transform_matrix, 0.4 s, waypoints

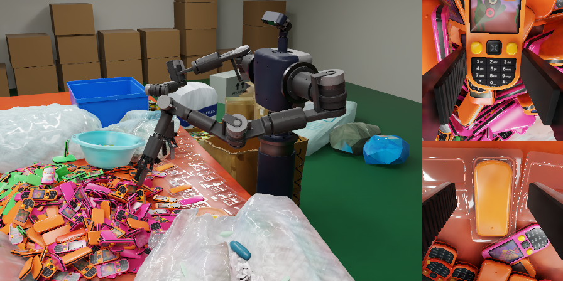R 467 -257 69, -2 -2 -100, -34 94 -1, 60. L 682 84 119, 49 18 -85, -12 98 14, 44. Camera 946 1676 875, -32 -88 -34, -94 34 0
right matrix: -0.941 -0.338 -0.022 0.467 -0.338 0.941 -0.016 -0.257 0.026 -0.008 -1.000 0.069; gripper: 0.060
left matrix: -0.862 -0.117 0.494 0.682 -0.030 0.983 0.179 0.084 -0.506 0.140 -0.851 0.119; gripper: 0.044

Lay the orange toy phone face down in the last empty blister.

right matrix: -0.979 -0.069 -0.194 0.463 -0.107 0.975 0.195 -0.208 0.175 0.212 -0.961 0.100; gripper: 0.061
left matrix: -0.862 -0.117 0.494 0.682 -0.030 0.983 0.180 0.084 -0.507 0.140 -0.851 0.119; gripper: 0.035
